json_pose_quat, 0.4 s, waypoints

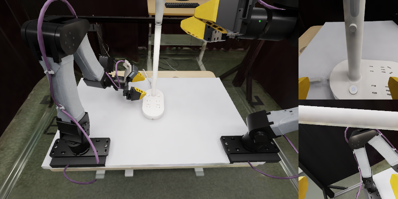R 52 -12 439, 4 100 5, 87 -1 -49, 92. L 265 87 87, 6 -97 -23, -100 -5 -4, 92. Camera -275 87 541, 70 -4 -71, -3 -100 2
{"right": {"position": [0.052, -0.012, 0.439], "rotation": [0.619, -0.600, -0.337, -0.379], "gripper": 0.092}, "left": {"position": [0.265, 0.087, 0.087], "rotation": [0.416, 0.559, -0.548, 0.462], "gripper": 0.092}}

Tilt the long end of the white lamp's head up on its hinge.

{"right": {"position": [0.056, -0.013, 0.415], "rotation": [0.602, -0.626, -0.337, -0.364], "gripper": 0.093}, "left": {"position": [0.263, 0.101, 0.111], "rotation": [0.440, 0.555, -0.526, 0.471], "gripper": 0.093}}
